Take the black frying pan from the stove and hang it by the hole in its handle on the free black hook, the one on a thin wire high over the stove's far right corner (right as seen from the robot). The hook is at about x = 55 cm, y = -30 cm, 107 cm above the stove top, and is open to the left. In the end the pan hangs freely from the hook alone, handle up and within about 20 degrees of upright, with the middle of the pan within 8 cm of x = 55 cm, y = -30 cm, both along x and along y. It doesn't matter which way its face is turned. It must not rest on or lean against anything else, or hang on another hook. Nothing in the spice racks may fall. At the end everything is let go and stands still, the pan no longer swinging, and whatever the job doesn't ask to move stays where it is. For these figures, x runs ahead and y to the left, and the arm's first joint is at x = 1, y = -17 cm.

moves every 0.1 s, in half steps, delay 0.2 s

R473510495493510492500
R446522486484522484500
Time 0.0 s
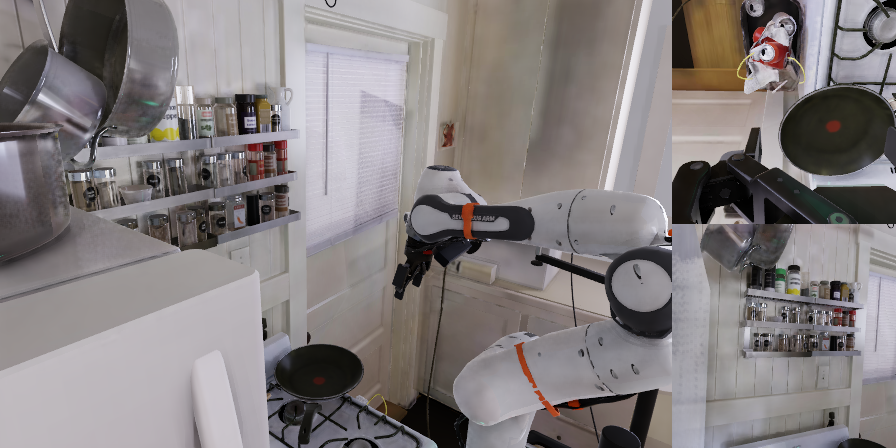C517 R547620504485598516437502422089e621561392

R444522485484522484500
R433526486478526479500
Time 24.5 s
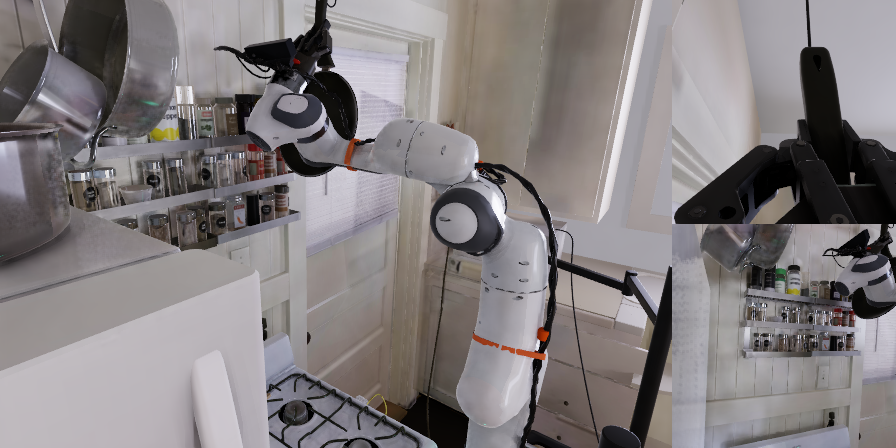C517 R493451532540424551578498437026e563545439

R506508506
R506508506
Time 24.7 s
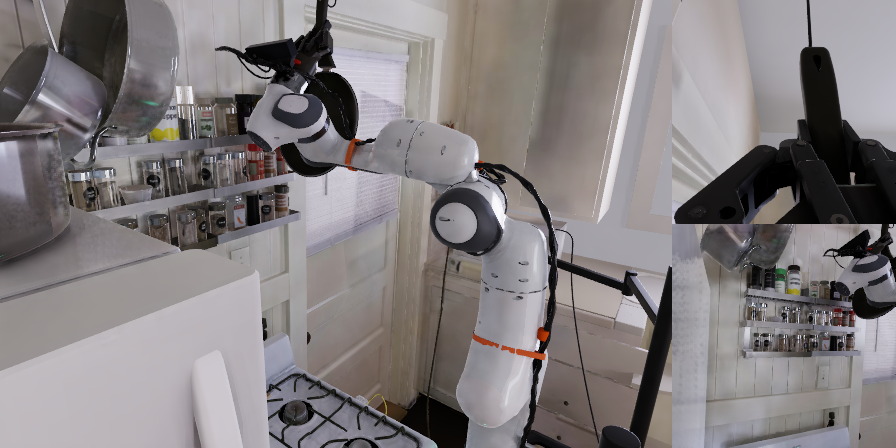C517 R494451532540424551577498437026e563546439

R508508507
R506508506
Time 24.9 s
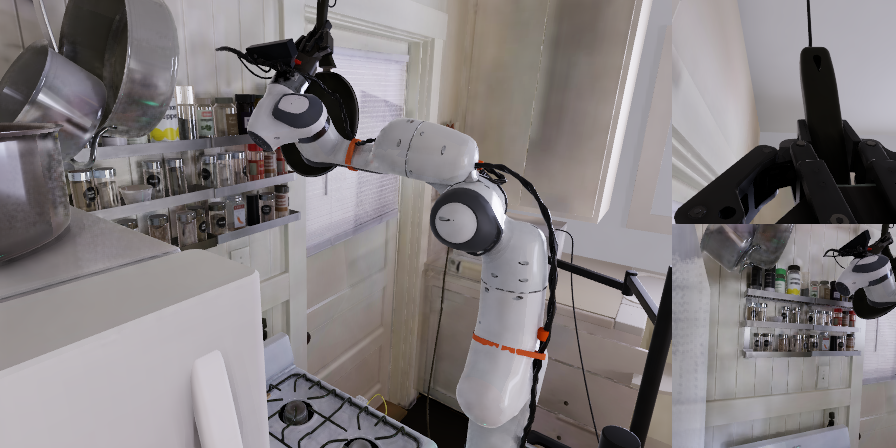C517 R494451533540424551577497436026e563546439

R506508506
R504508505
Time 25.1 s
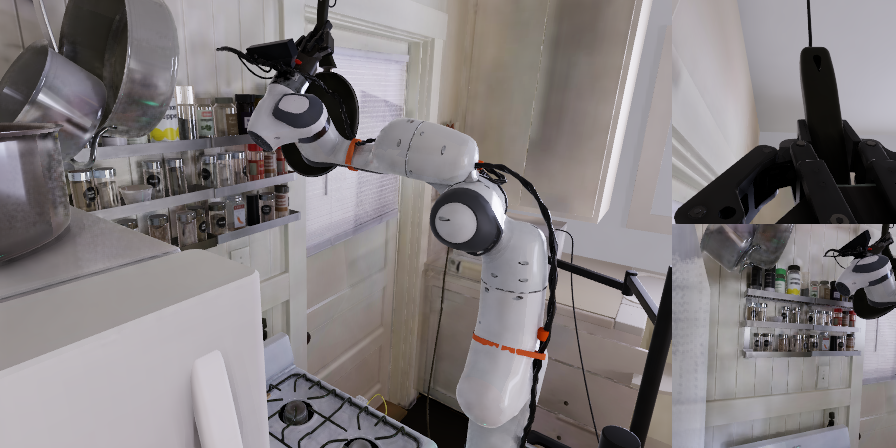C517 R494451533540424551577497436026e563546439

R504508502
R504508502
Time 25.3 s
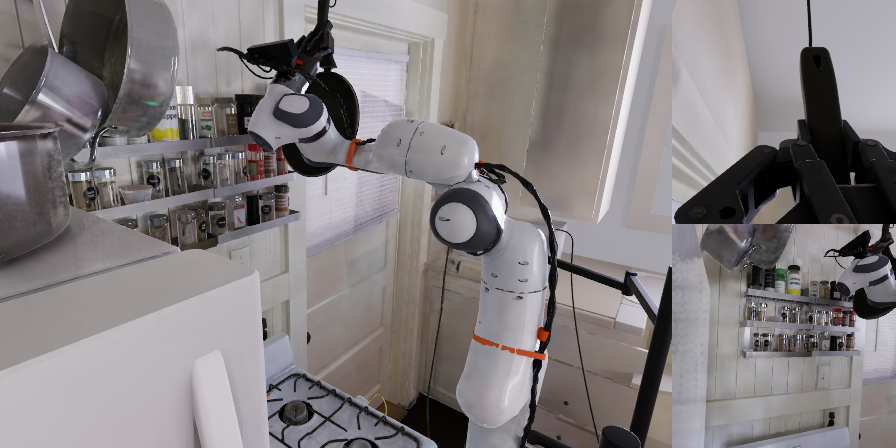C517 R494451533540424551577497436026e563546439

R504508502
R504508502
R504508502
R504508502
R504508502
R502506501
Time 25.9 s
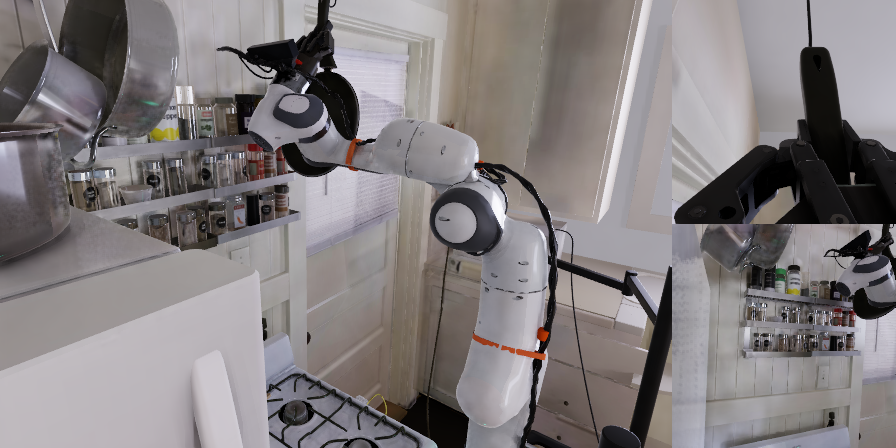C517 R494452533540424551577498437026e563546439

R501504498
R500502496
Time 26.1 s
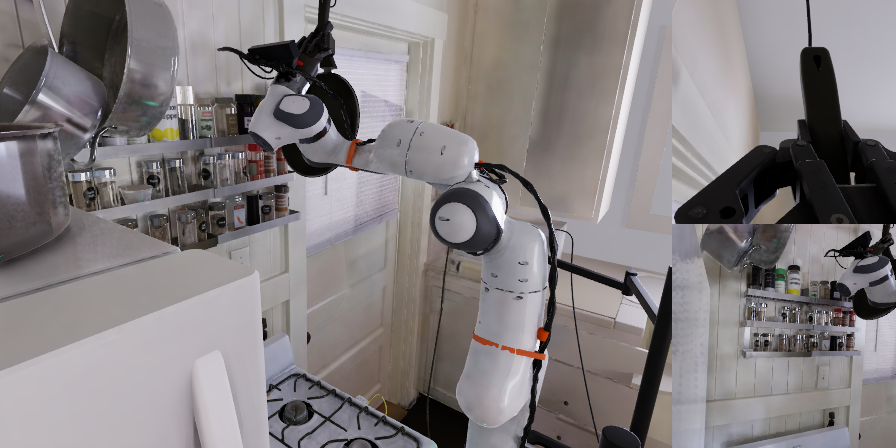C517 R495452534540424551578499437026e563545439

R498502495
R498502495
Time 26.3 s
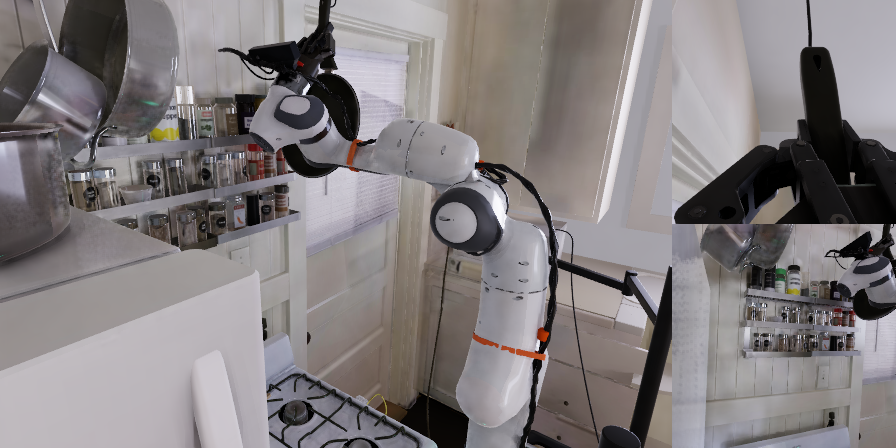C517 R495452534540424551578499437026e563545439

R498500495
R498500495
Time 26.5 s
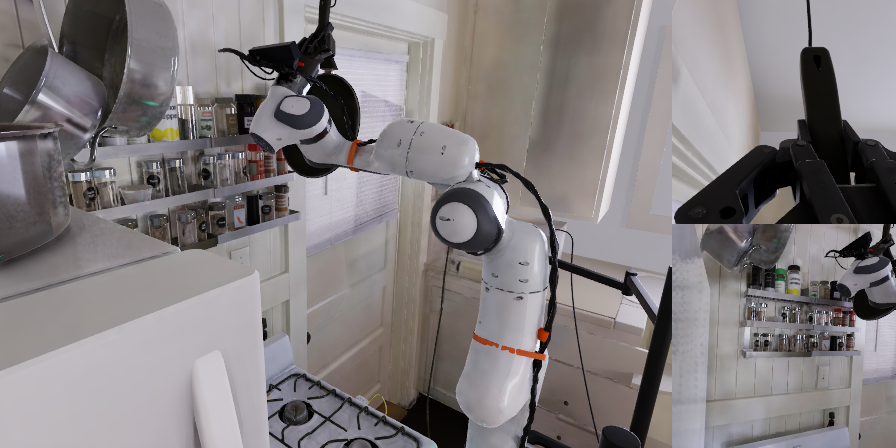C517 R495452534540424551578498437026e563545439

R498500495
R498500495
R498500495
R498500495
R500500496
hold
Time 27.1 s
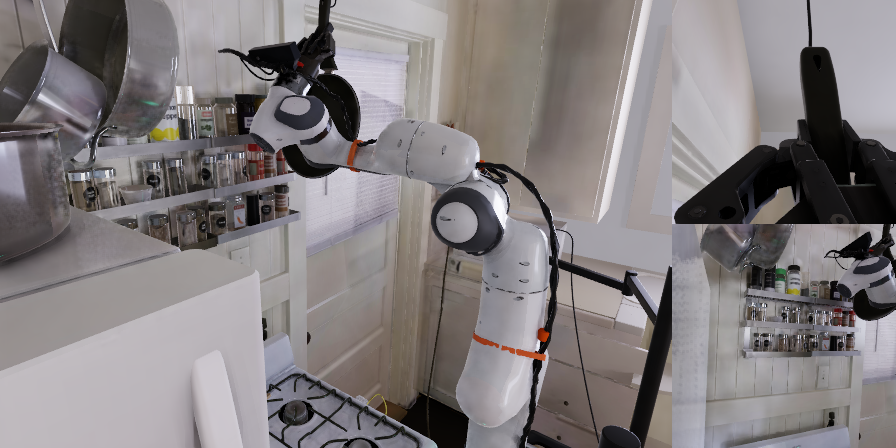C517 R495452534540424551578498437026e563545439

hold
R503498499500502500490
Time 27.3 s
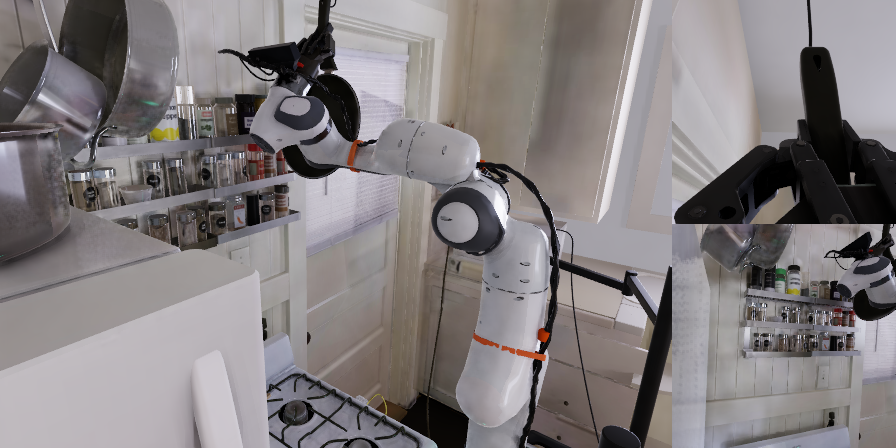C517 R495453534539424551578498437026e563545438

R504500502
R507500504
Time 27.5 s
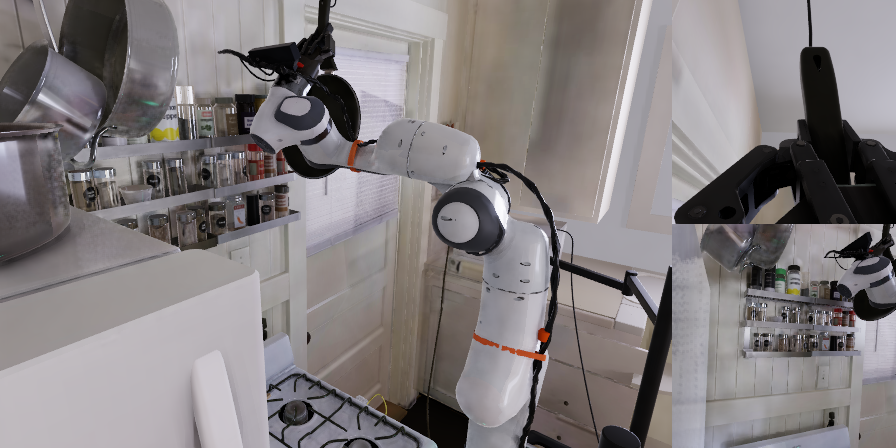C517 R495453534539424551578498437026e564545438

R508500507
R508502507
R510502508
R510504510
R512506511
R513508514501502498490
R513508514504502497490
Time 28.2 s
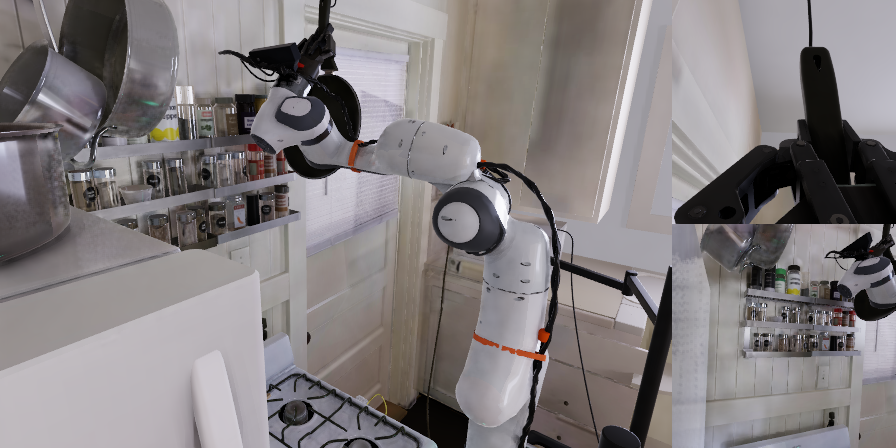C517 R495453534539424551578498437026e564545438

R509508512
R509508509506502497490
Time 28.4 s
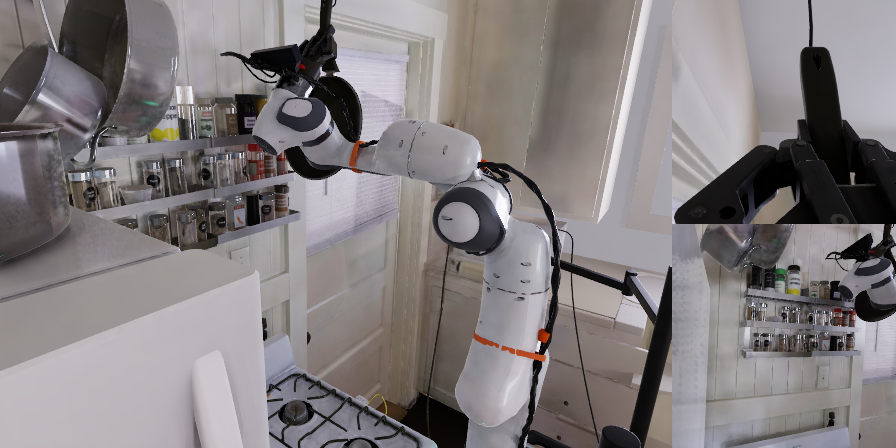C517 R496454535539424551577497437026e564545438

R507506508506502497490
R507506508507502495490
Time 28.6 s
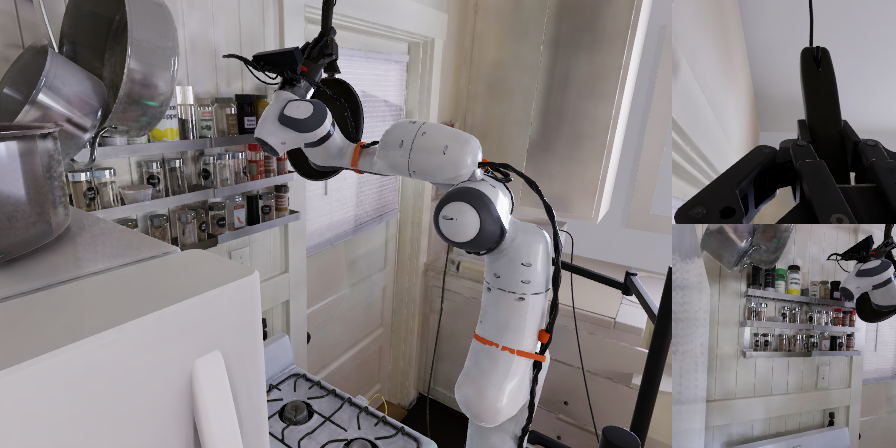C517 R497455536539423551577498437026e565545438

R507504508509500496490
R505504507509500496490
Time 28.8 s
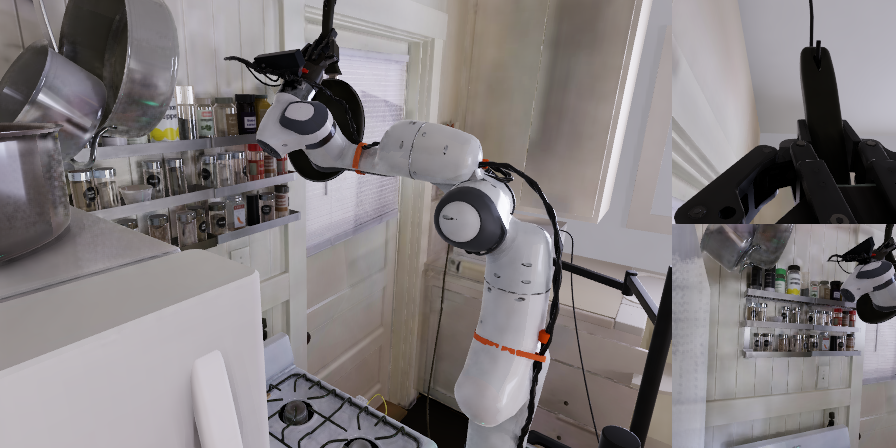C517 R497456537539423550577498437026e565545438

R504500505506500497490
R504500502
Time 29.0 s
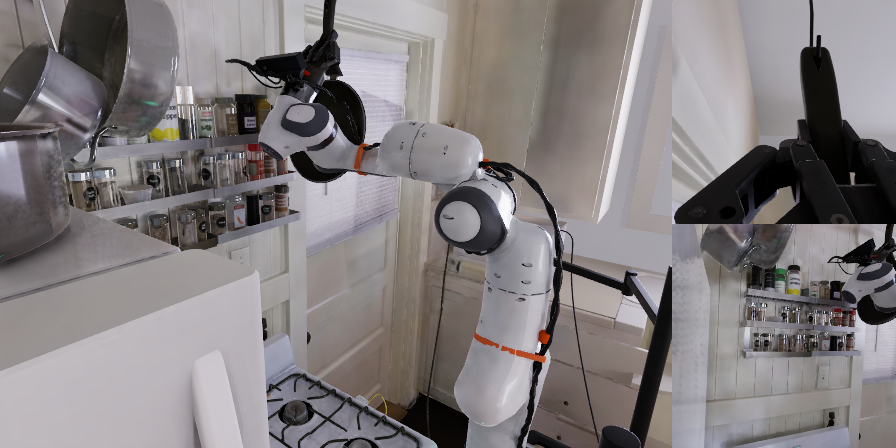C517 R498456537538422549577498437026e565545438

hold
hold
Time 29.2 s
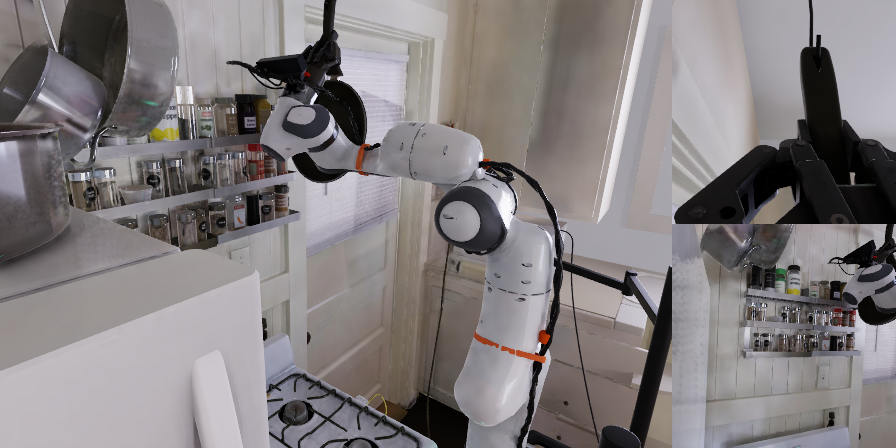C517 R498456538538421548577498437026e566545438

R504500502
R504500502
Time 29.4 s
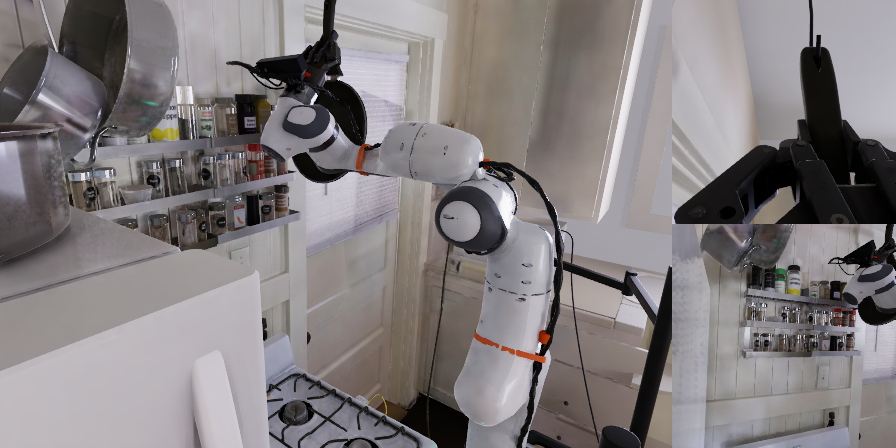C517 R498456538538421548577498437026e566545438

hold
hold
hold
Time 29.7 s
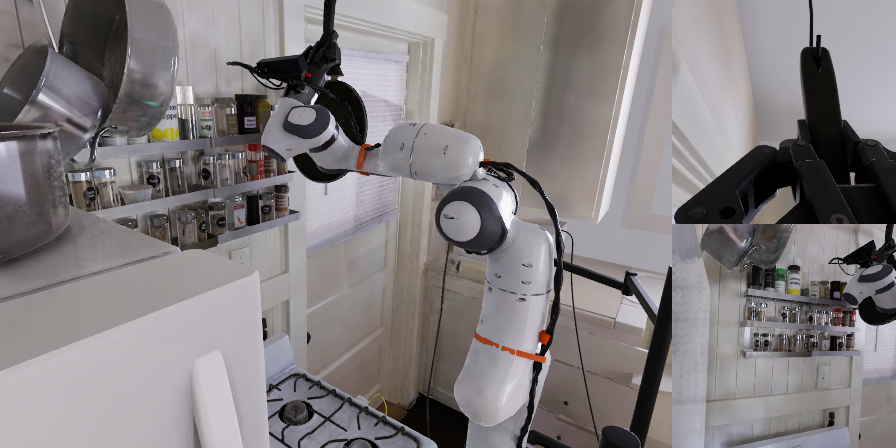C517 R498456538537420548577498437026e566545438

hold
hold
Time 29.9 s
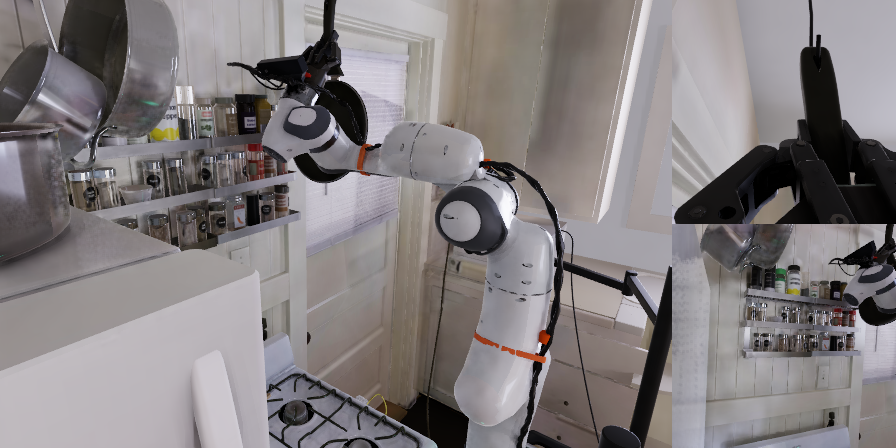C517 R498456538537420547577498437026e566545438

hold
R502500501500502500533
R502500501500502500533
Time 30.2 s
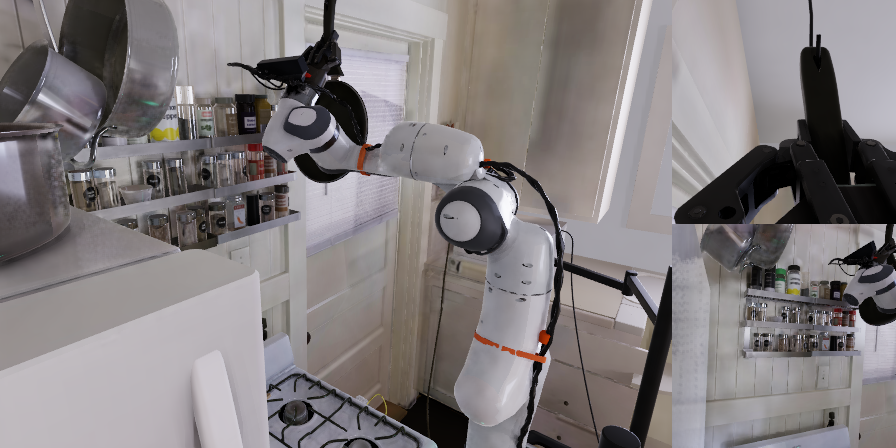C517 R498456538537420547577498437026e566545438

R502500501500502500532
R496502500500500500524
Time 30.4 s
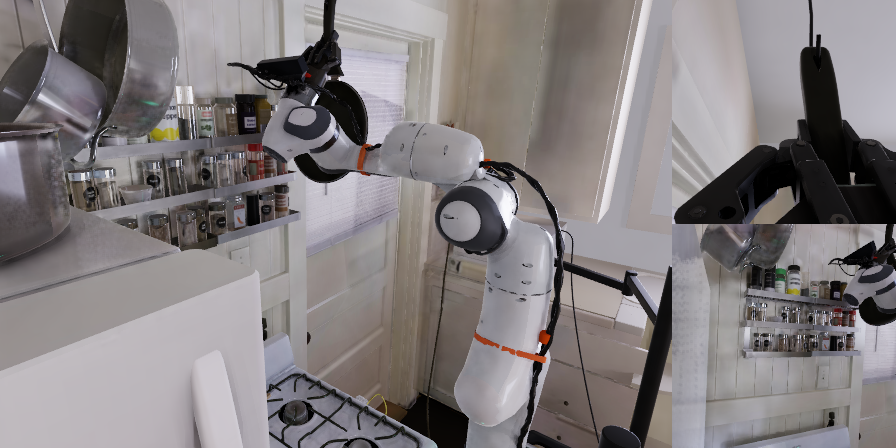C517 R498456538537420547577498436030e566545438

R488506500500500500515
R486508501500498500507
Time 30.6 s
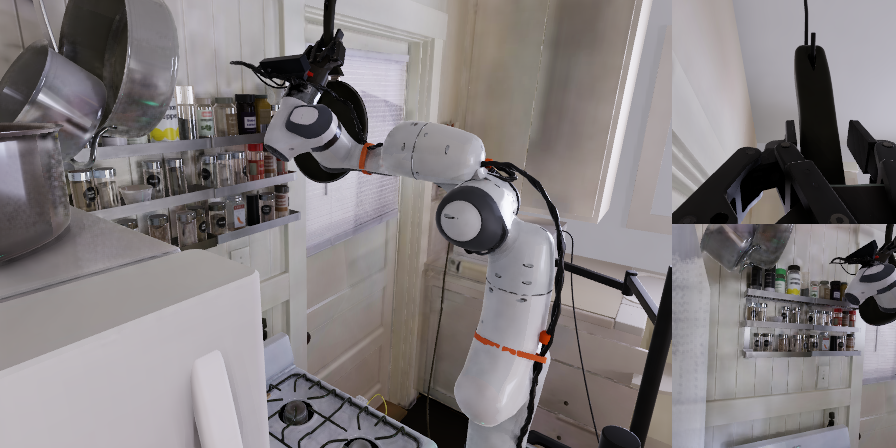C517 R500455538538420547577499436047e566544438

R486508501
R486508501
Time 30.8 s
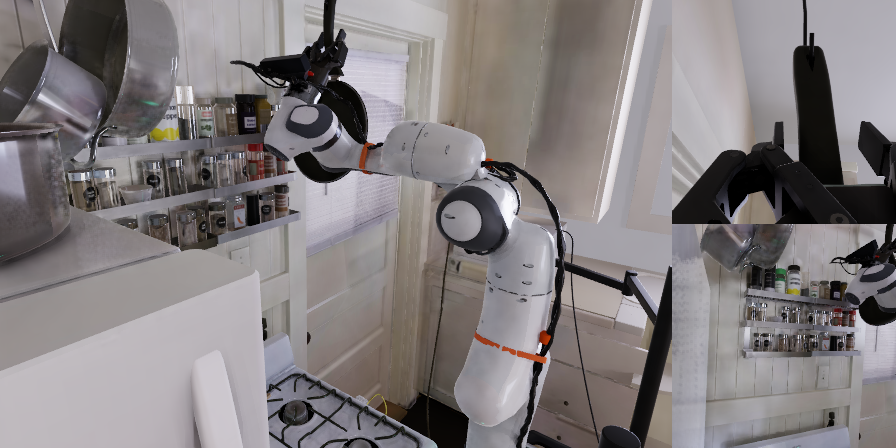C517 R500455538538420546577499436058e567544438

R486508501
R486508501
R487508502
R489508503
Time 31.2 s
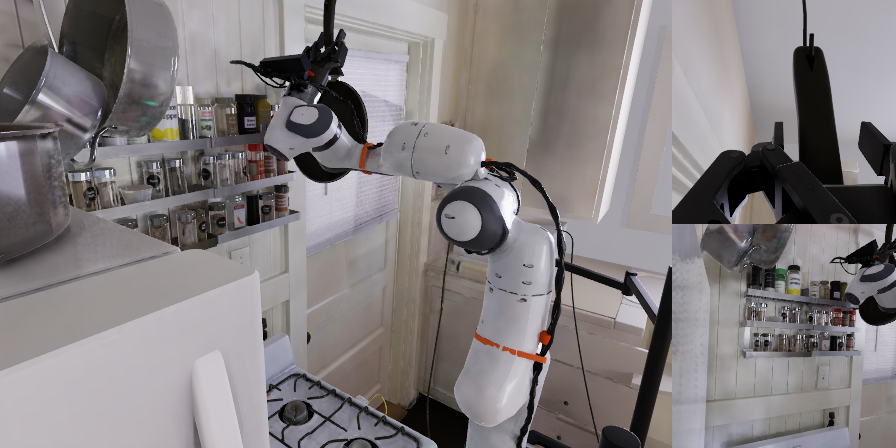C517 R500455538538420547577499436058e566544438

R494506503
R484506484500502500531
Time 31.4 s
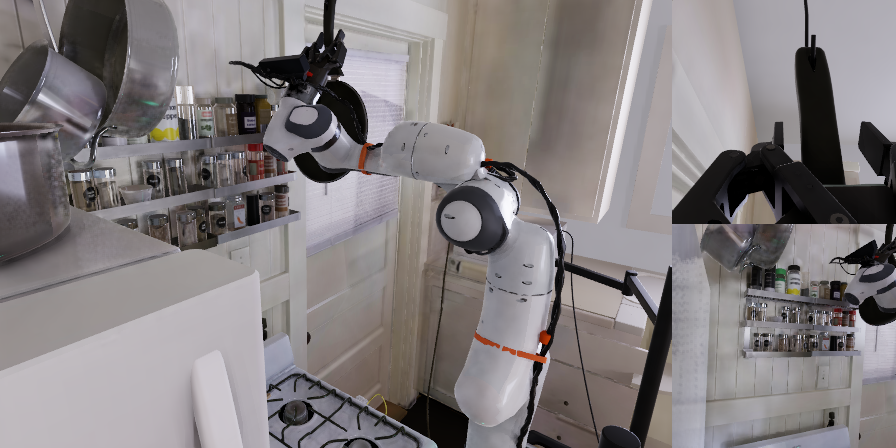C517 R499455538537420547577499437058e566544438

R473506467500502500531
R461512447499502502529
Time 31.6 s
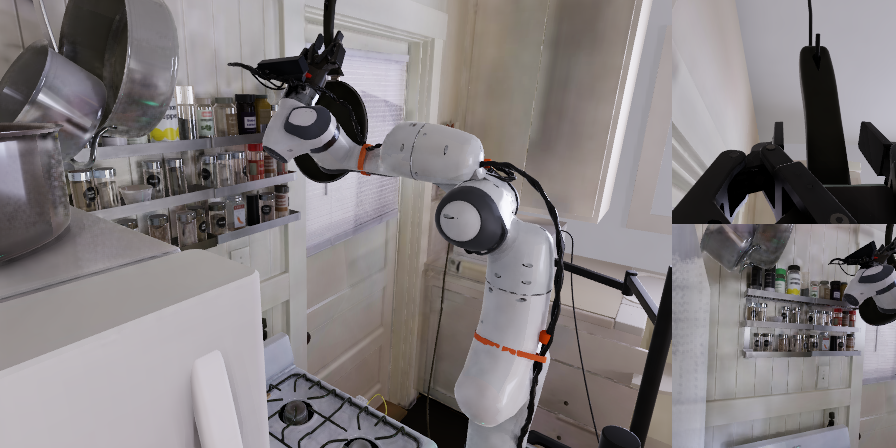C517 R498456538537420547578498437059e566545438

R455518432499504502520
R470518447499508502511
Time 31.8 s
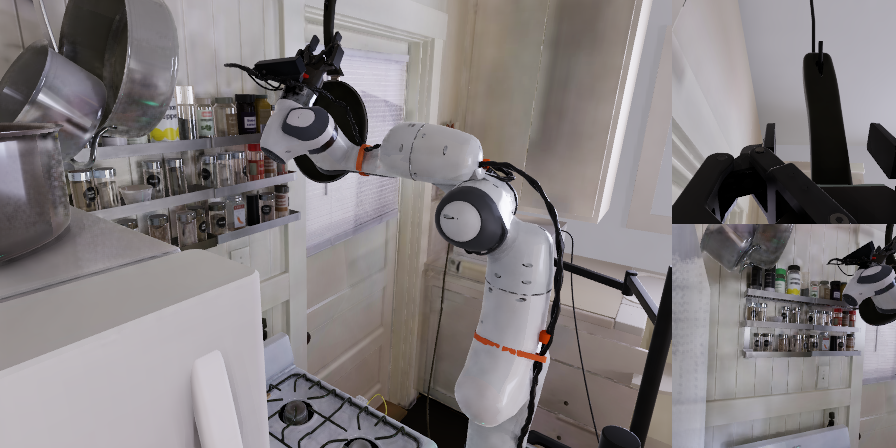C517 R495456536536420548579498438074e566545438

R479522450499508502500
R488522455499510502500
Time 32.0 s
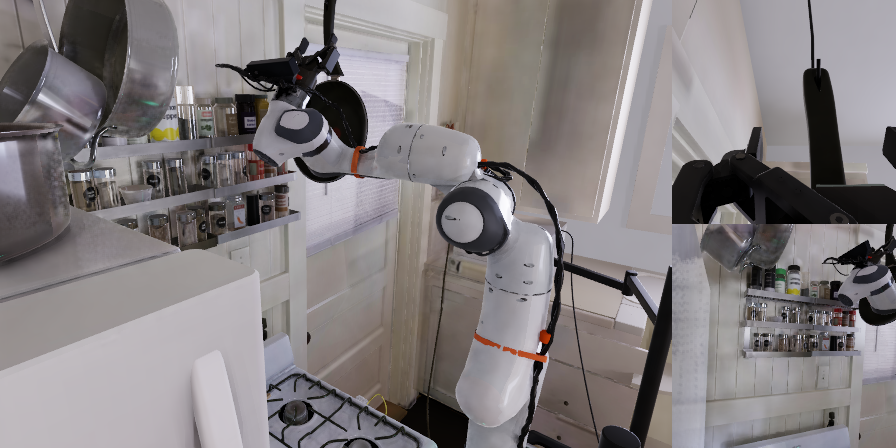C517 R491457531535420548580499439088e565545437

R491522454500510500500
R496516461498510499500
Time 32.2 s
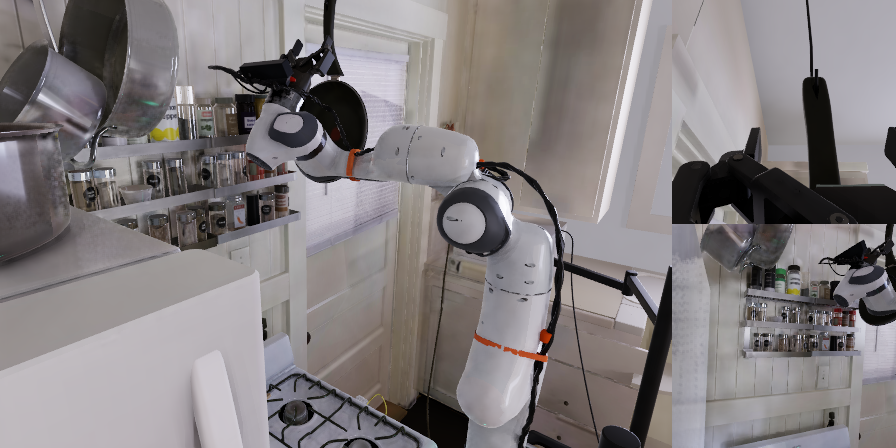C517 R488459528535420548580499440090e565545436

R502516462498510499500
R508514465498510499500
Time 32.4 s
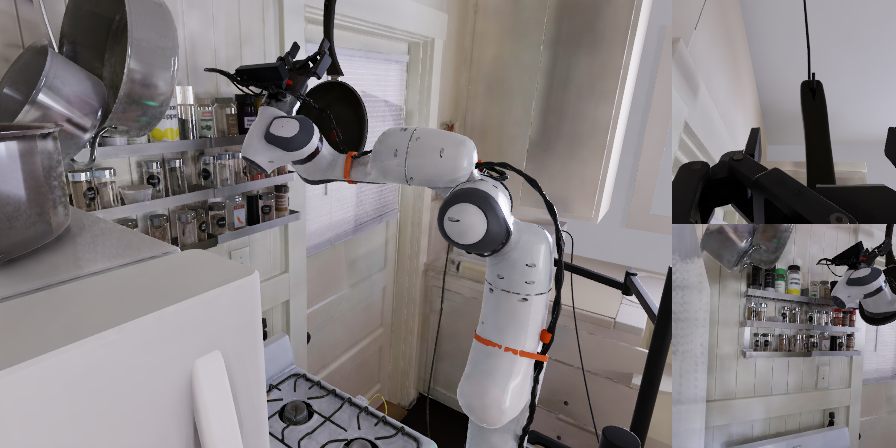C517 R487461526535420548580499440090e564545436

R512512466500510500500
R512510466500510500500
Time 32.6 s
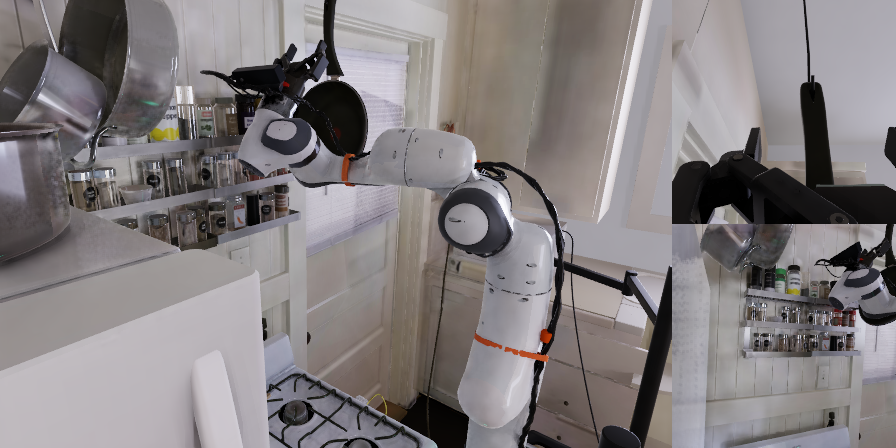C517 R485462524535420548580499440090e564545436

R514510467498510499500
R513510468498510499500
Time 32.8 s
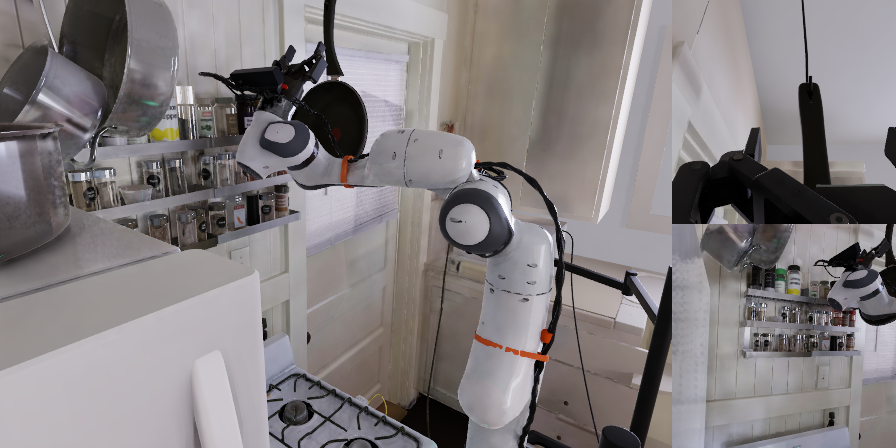C517 R485463522536420548580499439090e564545435

R513510468498510499500
R514508471497508501500
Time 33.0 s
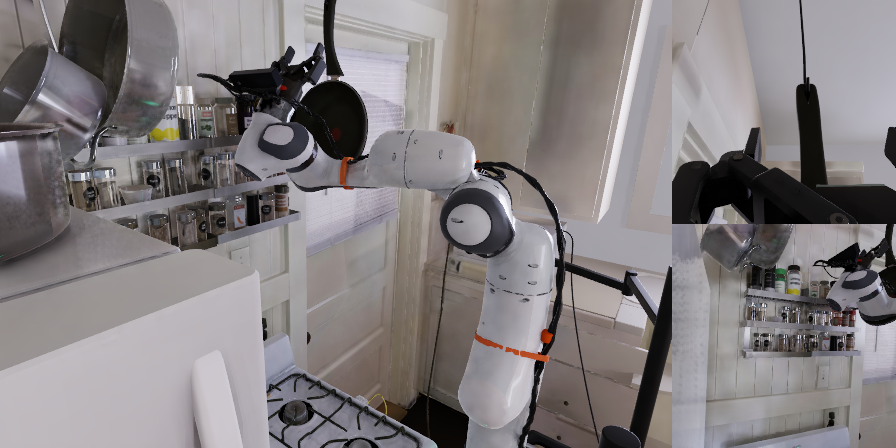C517 R484464521536420548579499439090e564545435

R515506476497508501500
R520502481497510501500
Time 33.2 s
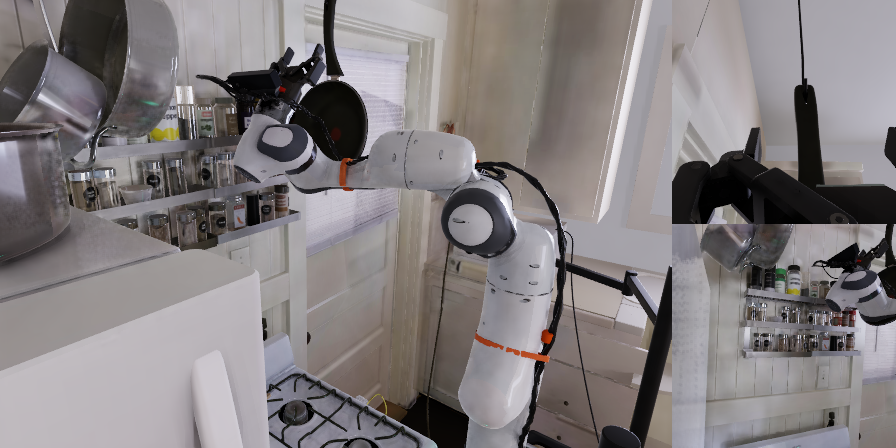C517 R484464519536420548579499439090e565544434

R519502486497510501500
R520502488497510501500
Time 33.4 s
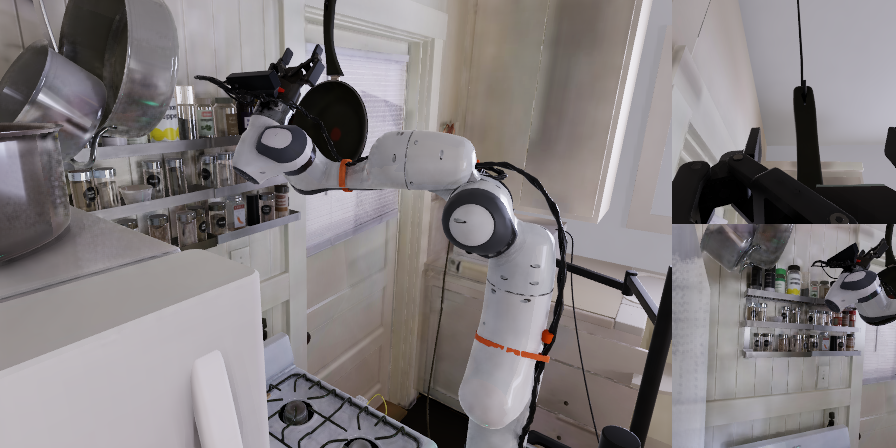C517 R483465519535420548580499439090e565544434

R520502488498508499500
R520502488498508499500
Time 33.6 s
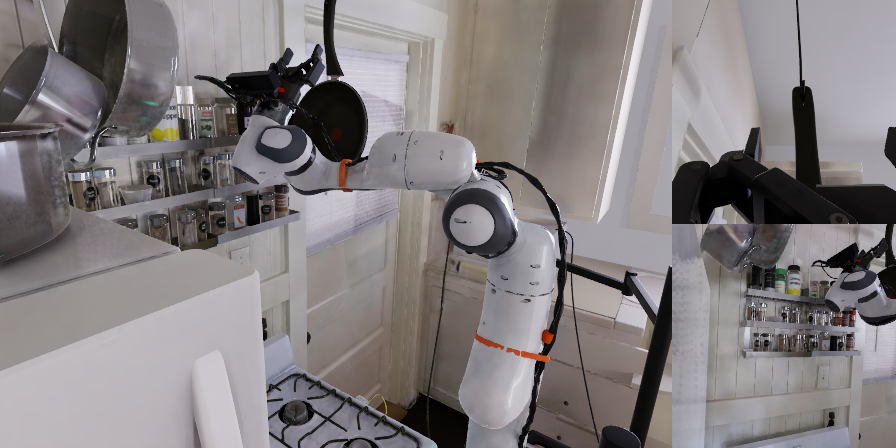C517 R484465519536420548579499439090e565544434

R520500488498508499500
R520500488497508501500
R519500490497508501500
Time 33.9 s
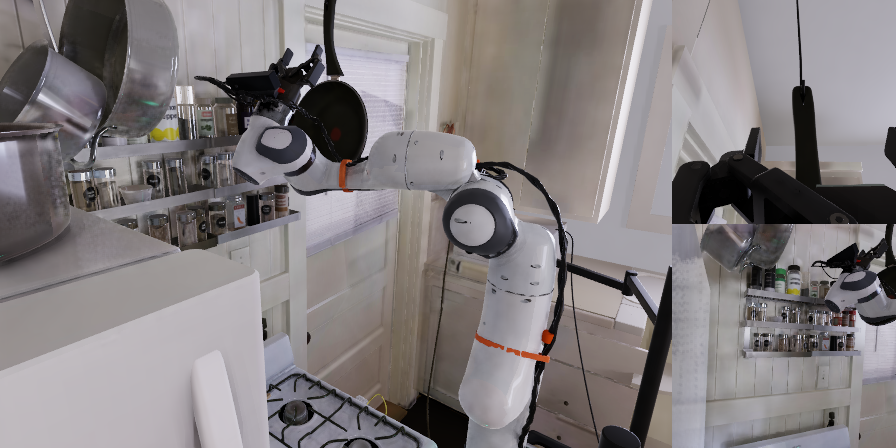C517 R484465519536420548579499439090e565544434

R519500490497508501500
R519500490497508501500
R519500490497508501500
R516500491497508501500
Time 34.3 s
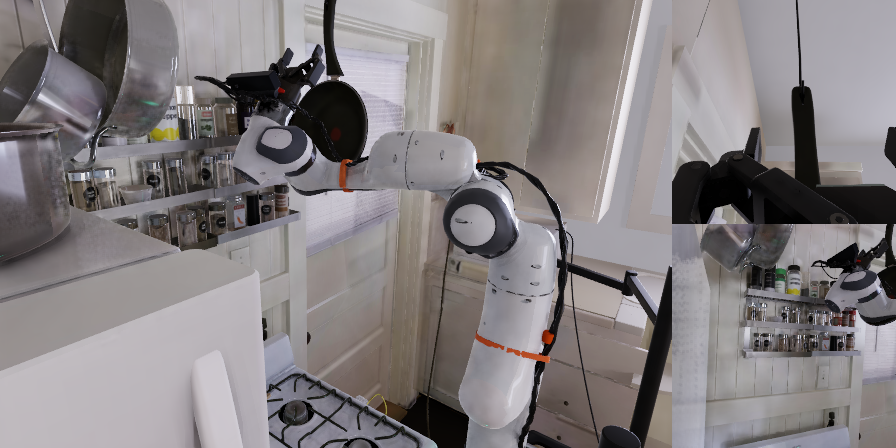C517 R484465518536420547579499439090e565544434

R512502495497506501500
R506504497
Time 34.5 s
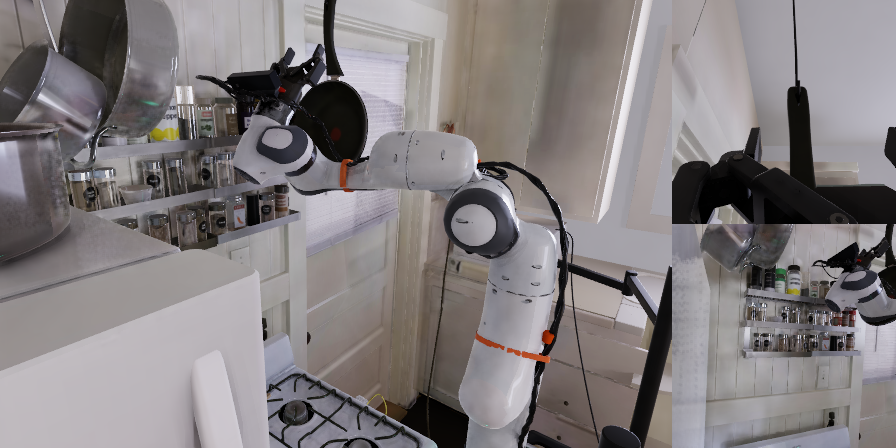C517 R485464518537420547578499438090e565544434

R503504499
R502504501
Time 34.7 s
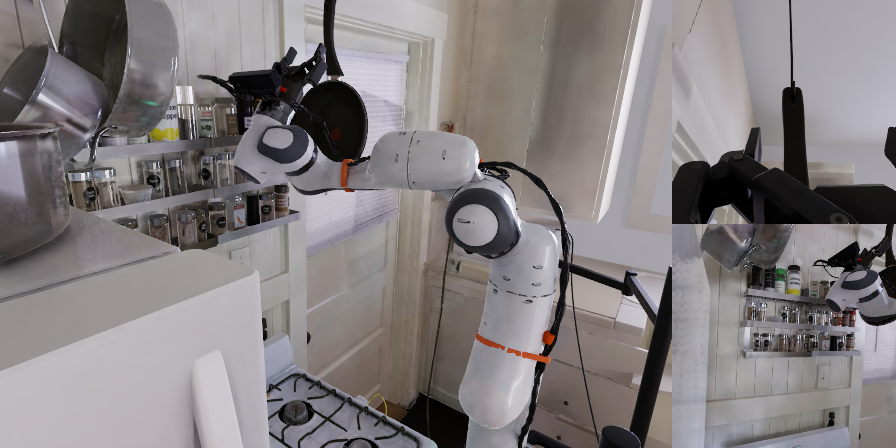C517 R486464517537420546577499437090e566544433

R502504501
R502504501
